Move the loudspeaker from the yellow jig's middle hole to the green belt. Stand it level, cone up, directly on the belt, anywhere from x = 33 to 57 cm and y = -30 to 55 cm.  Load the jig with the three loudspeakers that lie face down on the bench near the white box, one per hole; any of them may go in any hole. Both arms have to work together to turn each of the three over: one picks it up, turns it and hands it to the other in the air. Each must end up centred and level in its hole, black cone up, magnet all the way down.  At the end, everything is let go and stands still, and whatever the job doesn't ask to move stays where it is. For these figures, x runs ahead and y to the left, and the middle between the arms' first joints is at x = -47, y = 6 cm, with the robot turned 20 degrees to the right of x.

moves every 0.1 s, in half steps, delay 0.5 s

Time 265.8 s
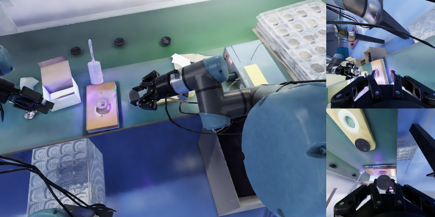C560 R468658356419557510494508401049 L396659345572570494431572511055

R540518527498490472490 L455520507507496535500
R540518527498490472490 L454520508507496535500
R540518527498490472490 L454520508507496535500
R540518527498490472490 L454520508507496535500
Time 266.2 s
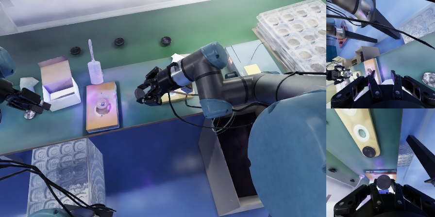C560 R472660359426567506500508400049 L390662346560580497421560512055

R538520526498490472490 L454518508508496533500
R537522524498490472490 L454518508506496532500
R537522524497490473490 L454518508506496532500
R537522524499490474490 L454518508508496530500
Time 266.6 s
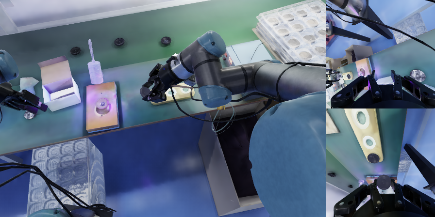C560 R477662362435576502505507400049 L385664347548588501413548512055

R538522526498490476490 L455518507506496529500
R538522526498490476490 L455518507506498529500
R538522526498490476490 L455518507505498526500
R537520524499492477490 L457518508505498526500
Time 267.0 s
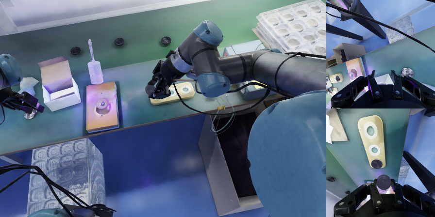C560 R482664366444583500510506401049 L379666348535593504407535511055

R529516518499494482490 L465514507505498521500
R525516516499494484490 L470514508504498518500
R524516515499494487490 L472514507504498515500
R524516515499494487490 L472514507504498515500
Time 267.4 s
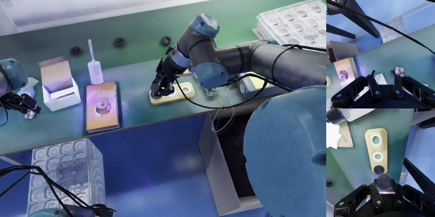C560 R486666369453588497514504401049 L373669349523597507403522511055

R524516515498494489490 L472516507502498514500
R521514513498496489490 L477514508502498511500
R521514513499496492490 L480514507502498511500
R519514511499498492490 L483512510501500508500
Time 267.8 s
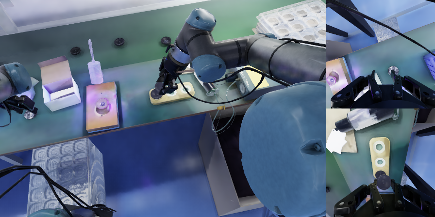C560 R490668371460592496517503402049 L369670350514599509401513510055

R517514510500498493490 L484512508501500508500
R517514510500498493490 L486512509501500508500
R516514509499498494490 L487512508502500507500
R516512509499498494490 L488510509501500506500
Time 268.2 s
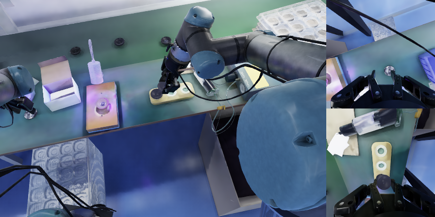C560 R493670373465593495519502402049 L365672351508599511401507509055

R514512508 L490510507
R512512507499498494490 L491508506501500506500
R510510507 L492508507
R508510506 L492506507
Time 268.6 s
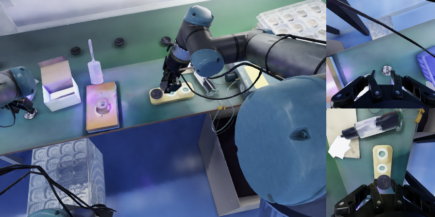C560 R495671374468594494520501402049 L363673352504599511400503509055

R508510503 L495506506
R508510503 L496506505
R508510503 L496506505
R508510503 L497506508
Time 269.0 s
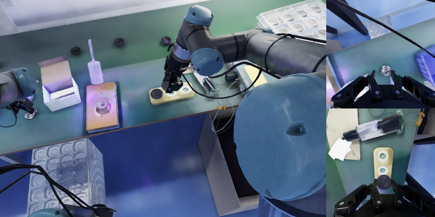C560 R497672375469595494521501402049 L362674352502599512400501509055

R508510503 L497504508
R508510503 L497504508
R506510502 L495504506
R506510502 L495504506
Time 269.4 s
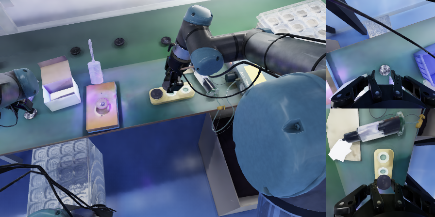C560 R497673376470595494522500402049 L361675353501599512400500509055

R507510500 L495506506
R507512500 L495506506
R507510500 L495504506
R504510501 L496504505
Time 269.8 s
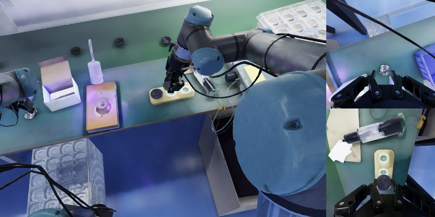C560 R498673376470595494522500402049 L361676354501599512400500509055

R504508501 L498502503
R503506500
R503506500
R503506500
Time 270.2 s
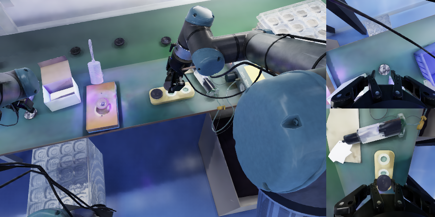C560 R499674377470595494522500402049 L360676354501599512400500509055

R503506500
R501504498
hold
hold
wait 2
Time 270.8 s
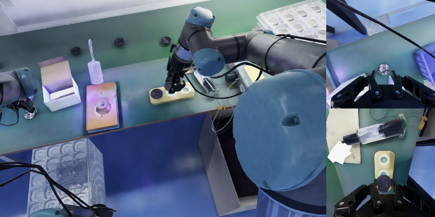C560 R499675377471595494522500402049 L360677355501599512400500509055

R502506501 L499502502500500500476
R503512502 L499504502500500500476
R506518502 L499504502500500500476
R506522502 L499506502
R506522502 L499506502500500500485
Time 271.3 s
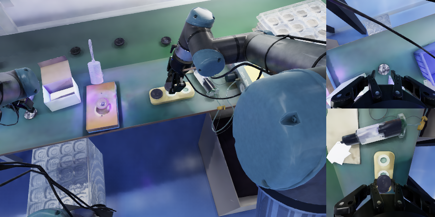C560 R499675376471595494522500402049 L360677355501599512400500509055

R506522502 L498508503
R504520501 L496510502
R504518501 L496510502
R506512502 L496510502
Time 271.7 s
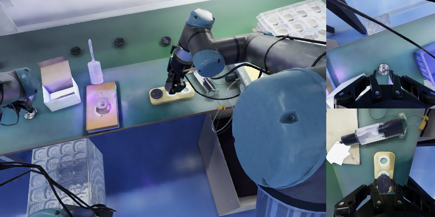C560 R500676377471595494522500402049 L360677355501599512400500509039

R506508502 L498510503
R508506503 L498510503
R506504502500500493490 L498510503
R503504502502500487490 L498510503
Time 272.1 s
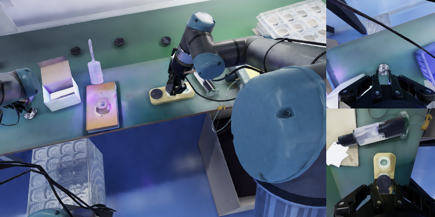C560 R500679377471595494522500402049 L360678355501599512400500509032

R502504501504500481490 L499510502
R500504500505500479490 L499510502
R500504500505500479490 L499508502
R500504500505500479490 L500508500
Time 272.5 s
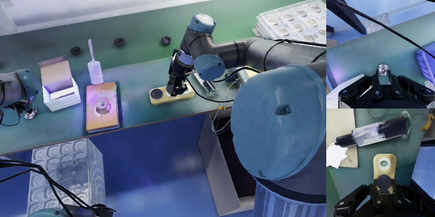C560 R501680377471595494522500402049 L359679356501599512400500509032

R500506500504500478490 L500508500
R500506500504500478490 L500508500
R500506500504500481490 L500508500
R500504500504500481490 L501508498
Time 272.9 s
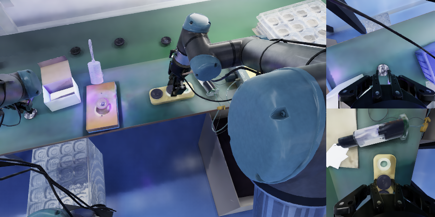C560 R501681377477597495522500402049 L359680356501599512400500509032

R500504500504500481490 L501510498
R500504500504500481490 L501510498
R500504500503502480490 L501510498
R500504500503502482490 L501508498
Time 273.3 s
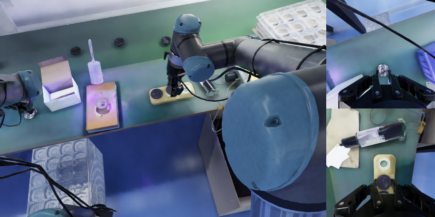C560 R501681377485599497522500402049 L359681356501599512400500509032

R500504500502500487490 L501506498
R500502500502500491490 L500504497
L500504497
hold
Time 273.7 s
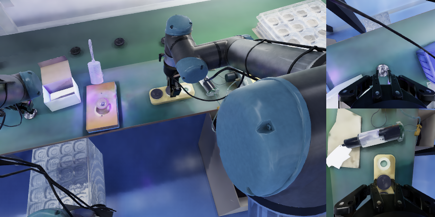C560 R501682377493600499522500402049 L359682356501599512400500509032

hold
hold
hold
hold
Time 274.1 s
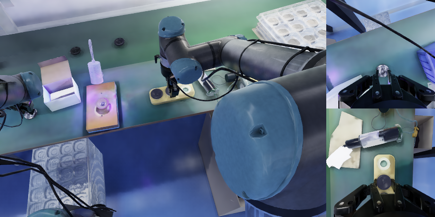C560 R501682377499600500521500402049 L359683356501599512400500509032

hold
R500500500500500500539 L502498501500500500468
R500500500500500500539 L500498500500500500468
R500500500500500500538 L500500500500500500468
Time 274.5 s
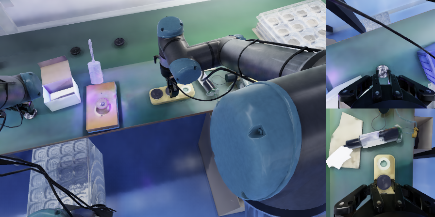C560 R501682377500600500521500402049 L358683356501599512400500509032

R500500500500500500538 L502500501
R497488500500500500534 L503492492500500500478
R497476498500500500517 L505486484500500500480
R492466494500500503500 L509478474500500497480
R487458491501502506500 L511474468498500496480
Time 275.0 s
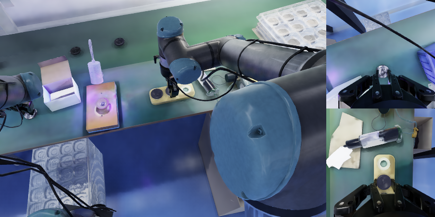C560 R501682377500600500521500402051 L359683356501599512400500509027

R483454490501502508500 L512472467
R476458485502502511500 L516472465499500492490
R473462480502504514500 L519472467498500489490
R469468475501504516500 L524472468498502486490
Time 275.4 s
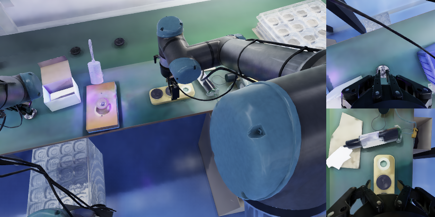C560 R501682377500600499521499402086 L359682355501599512400500509020

R466472472501504518500 L528474471497502483490
R464476471502504521500 L532474474497502480490
R462478470502506521500 L534476478495502479490
R462480470501506523500 L536476484495502479490
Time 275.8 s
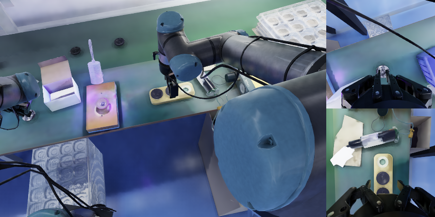C560 R499677376497600500521500402086 L360679352503599511400502509020

R462482470502506524500 L539476487497502478490
R463482473502506524500 L542478491497502478490
R463482473501506526500 L543478492495502476490
R461482472503508527500 L544480495496504475490
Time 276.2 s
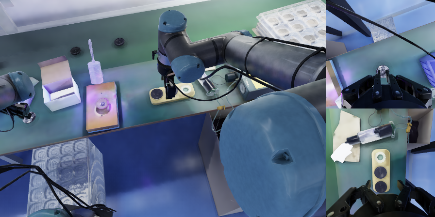C560 R495674372490600500519502402086 L364676348510599510401509510020

R464482471502508528500 L545482496495504474490
R462482470502508528500 L544482498496504472490
R462480470502508528500 L546482499496504472490
R464480471502508528500 L546484499494502471490
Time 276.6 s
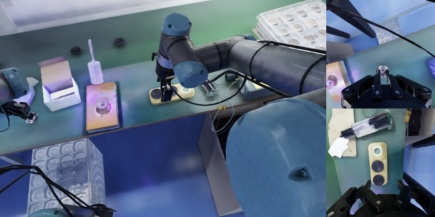C560 R490672369481598501516504401086 L369674346519598508402518510020

R464480471502508531500 L547484497494502471490
R463480473502508531500 L547484497494502471490
R463482473502508531500 L547484497494504471490
R461482472504508532500 L547484497494504468490
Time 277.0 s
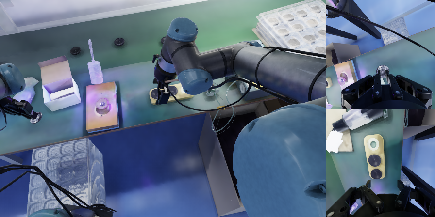C560 R486670365470595502513506401086 L374671345530595505405529511020

R462480470502508534500 L547482497494504468490
R462480470502508534500 L546482499494504468490
R462480470502508534500 L546482499494504468490
R462480470502510534500 L546482499494504468490
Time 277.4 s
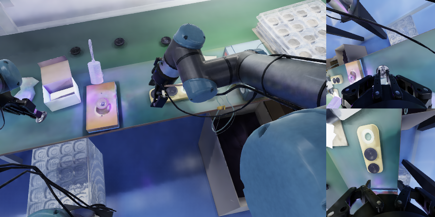C560 R481668362459591504508508401086 L380669345541591503409541511020

R464480471502510534500 L544484498494504468490
R464480471502510534500 L544484498494502468490
R464480471502508534500 L545484496495502466490
R464482471502508534500 L544484498494502468490
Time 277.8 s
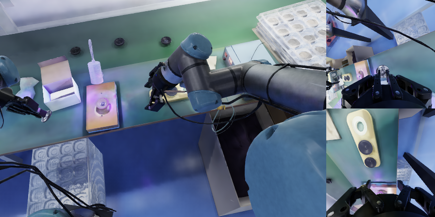C560 R477666358447584506504510401086 L386667344553585500416553512020

R462484470501508533500 L546482499493504465490
R464484468500508534500 L546482499493504465490
R465484470500508534500 L546482499492504467490
R465482470501508536500 L546482499494504468490
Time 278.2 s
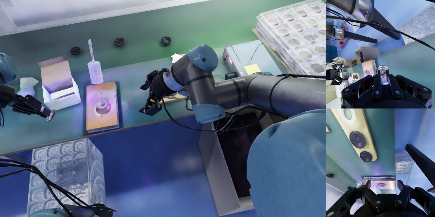C560 R472664355436576509498511401086 L391665344564577496424564511020

R465482470502510534500 L546482499494504468490
R465482470502510534500 L546482499494504468490
R464482468501508533500 L547482497494504468490
R462484467501508533500 L547482497494504468490
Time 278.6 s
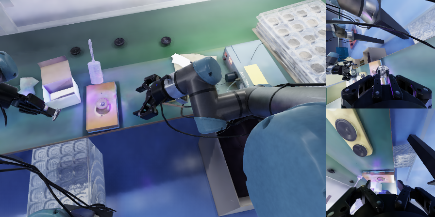C560 R467662351426566512493511401086 L397663343574567493434574510020

R462484467501508533500 L546484499494502468490
R462484467502508531500 L546484499494502468490
R463484466502508531500 L546484499495502469490
R463484466502506531500 L546484499495504469490
